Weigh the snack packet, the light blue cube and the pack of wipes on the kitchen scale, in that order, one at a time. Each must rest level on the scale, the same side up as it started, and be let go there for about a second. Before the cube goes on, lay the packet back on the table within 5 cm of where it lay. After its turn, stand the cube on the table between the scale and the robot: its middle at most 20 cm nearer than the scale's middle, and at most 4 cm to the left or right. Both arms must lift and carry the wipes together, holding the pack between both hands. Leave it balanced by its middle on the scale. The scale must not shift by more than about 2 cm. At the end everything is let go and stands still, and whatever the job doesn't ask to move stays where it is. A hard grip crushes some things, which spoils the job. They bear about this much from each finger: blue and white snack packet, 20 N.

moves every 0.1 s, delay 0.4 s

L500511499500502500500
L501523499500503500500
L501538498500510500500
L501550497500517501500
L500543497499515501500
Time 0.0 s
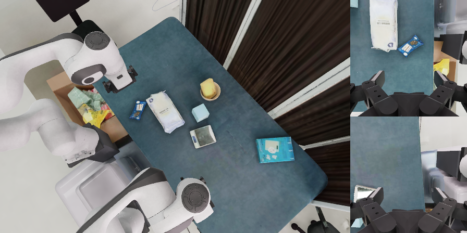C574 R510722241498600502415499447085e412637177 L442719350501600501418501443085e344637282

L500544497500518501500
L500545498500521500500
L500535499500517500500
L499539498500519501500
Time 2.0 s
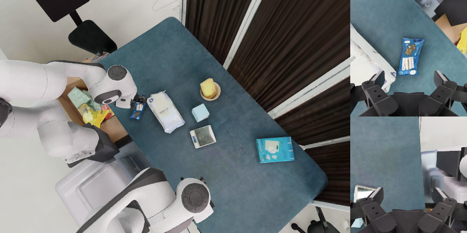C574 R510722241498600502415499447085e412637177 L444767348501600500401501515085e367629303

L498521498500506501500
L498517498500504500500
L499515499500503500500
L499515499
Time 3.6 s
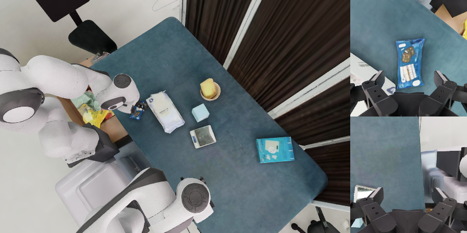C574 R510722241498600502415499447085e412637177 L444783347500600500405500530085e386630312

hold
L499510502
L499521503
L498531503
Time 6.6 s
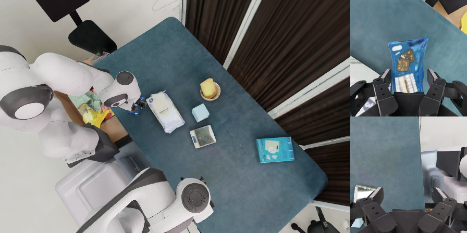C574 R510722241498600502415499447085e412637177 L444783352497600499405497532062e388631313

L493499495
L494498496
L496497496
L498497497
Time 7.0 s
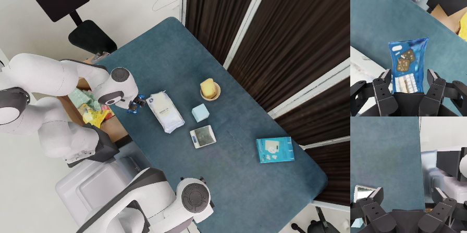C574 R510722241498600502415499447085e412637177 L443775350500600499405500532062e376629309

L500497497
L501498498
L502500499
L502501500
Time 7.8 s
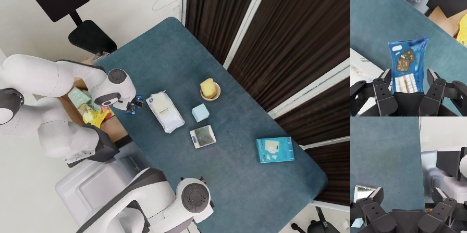C574 R510722241498600502415499447085e412637177 L441775349500600500405500530062e373629308

L501502501
L501502501
L501502501
L510497498
L519493494
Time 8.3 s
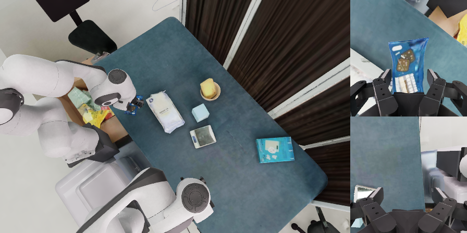C574 R510722241498600502415499447085e412637177 L442775349500600500405500530062e373629308

L533492489
L543493485
L546496483
L548500481498499503500
L547502482498499503500
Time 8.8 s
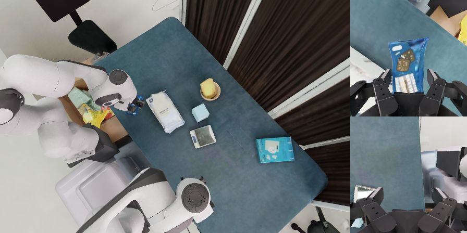C574 R510722241498600502415499447085e412637177 L444774348501600501405501531062e374629308

L547502482498499503500
L548502482498499503500
L548501481497498504500
L548501481497498504500
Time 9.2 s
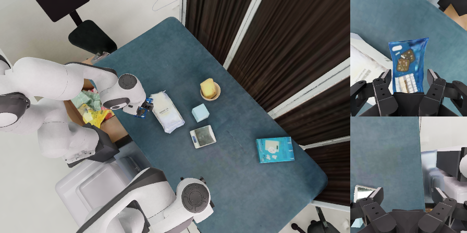C574 R511722241498600502415499447085e412637177 L457772343503600502405502531062e379629309

L549501481497499503500
L550501480497499503500
L549502480497499503500
L549502479497499503500
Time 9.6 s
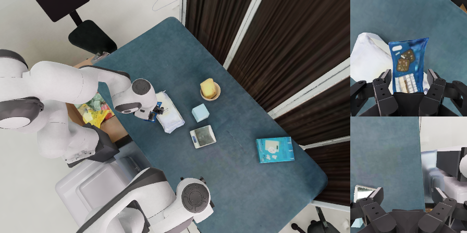C574 R511722241498600502415499447085e412637177 L470772338503600502405502531062e389630309

L549502479497499503500
L549501479497499503500
L550501479497498503500
L550501479497498503500
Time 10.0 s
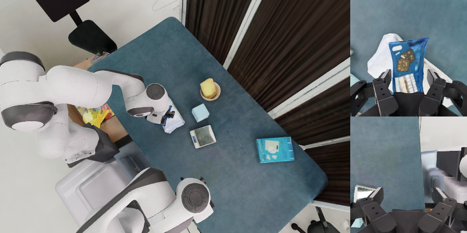C574 R511722241498600502415499447085e412637177 L484772333503600502405502531062e399632308

L550501479497498503500
L550501478497499503500
L550501478497499503500
L550501478497499503500
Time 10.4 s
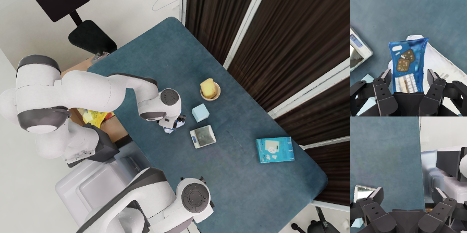C574 R511722241498600502415499447085e412637177 L497773327503600502405502531062e408636307

L550500478497499503500
L551500478497499503500
L551500479497499503500
L550507479497499503500
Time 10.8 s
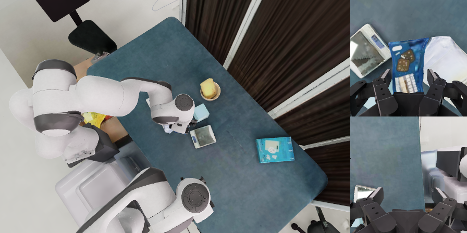C574 R511722241498600502415499447085e412637177 L511773322503600502405502531062e416640306

L548513480497499503500
L545517481497499503500
L534526486497499503500
L523529490497499503500
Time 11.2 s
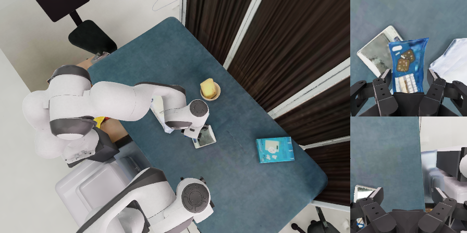C574 R511722241498600502415499447085e412637177 L525773317503600502405502531062e425646305

L514529494497499503500
L510525495497499503500
L510519496497499501500
L509510496497499500500
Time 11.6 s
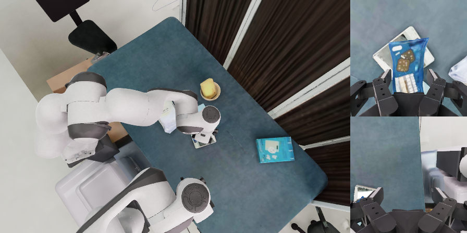C574 R511722241498600502415499447085e412637177 L536780312502600502405501531062e434655304

L509507496497499500500
L508505495497499500500
L508506495497499500500
L507507495497499499500
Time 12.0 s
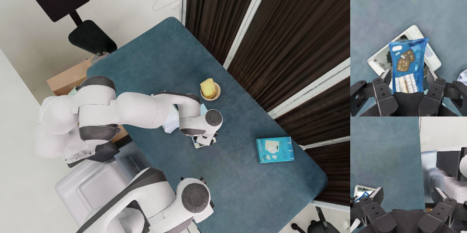C574 R511722241498600502415499447085e412637177 L537787312500600502405499531062e438660304

L507508496497499499500
L506508496497499499500
L506505496497499500500
L506502496497499500500
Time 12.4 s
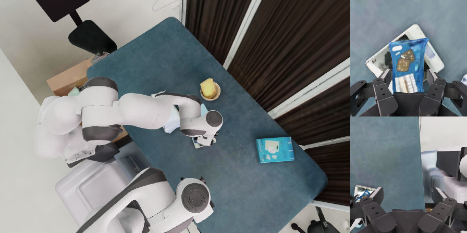C574 R511722241498600502415499447085e412637177 L537790312499600502405498531062e440661304

L506500496497499500500
L506500496497499500500
L506499496497499500500
L506499496497499500500
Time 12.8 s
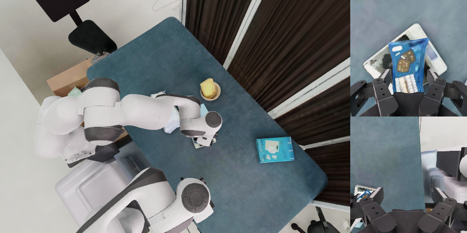C574 R511722241498600502415499447085e412637177 L537792312500600502405499531062e441663304

L505499496497499500500
L503499498
hold
hold
L497499501
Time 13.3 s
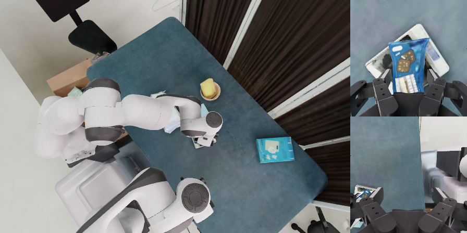C574 R511722241498600502415499447085e412637177 L539793311500600502405500531062e441663304

L497499500
L497499500
L498499499
hold
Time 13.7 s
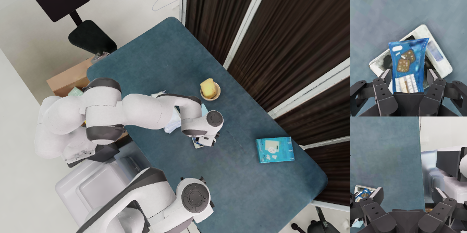C574 R511722241498600502415499447085e412637177 L540793311500600500404500529062e441664305

hold
hold
hold
L499499500500500500523
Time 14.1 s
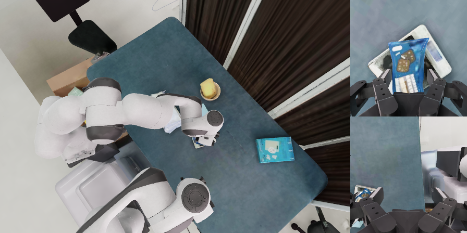C574 R511722241498600502415499447085e412637177 L539793311500600500404500529062e441664305

L499499500500500500523
L499499500500500500520
L499499500500500500511
hold
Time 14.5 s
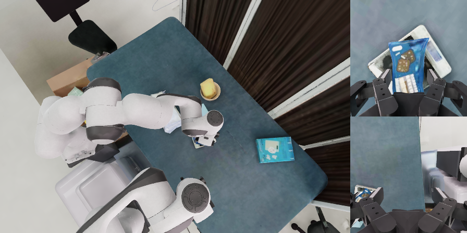C574 R511722241498600502415499447085e412637177 L539793311500600500405500530063e441664305

hold
hold
hold
hold
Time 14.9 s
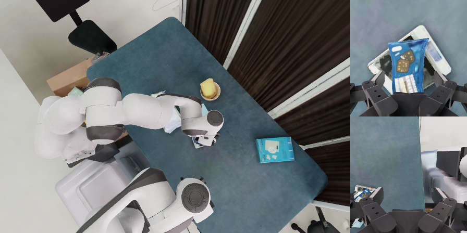C574 R511722241498600502415499447085e412637177 L539793311500600500405500530085e441664305

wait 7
L499500500500500500477
L499500500500500500477
L499500500500500500481
L499500500500500500490
hold
hold
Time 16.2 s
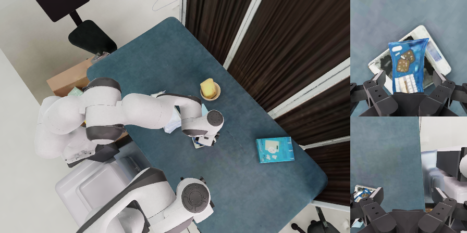C574 R511722241498600502415499447085e412637177 L539792311500600500405500530077e441664305

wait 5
L500488499
L499475498
L496454497
L492436496
L479442501
L466454507
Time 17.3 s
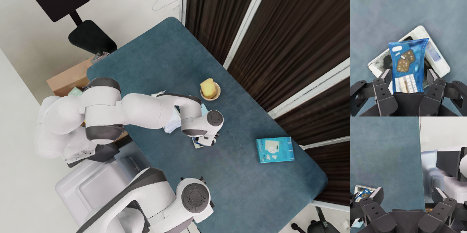C574 R511722241498600502415499447085e412637177 L539791311500600500405500530062e440662305

L456470512
L450486517
L449494521
L451498522
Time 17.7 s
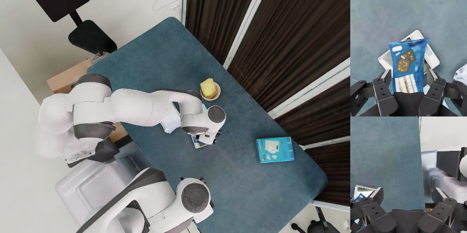C574 R511722241498600502415499447085e412637177 L537776310500600499405500530062e434655305

L465499517
L466498516501500497500
L466497516501500496500
L462497518501500496500
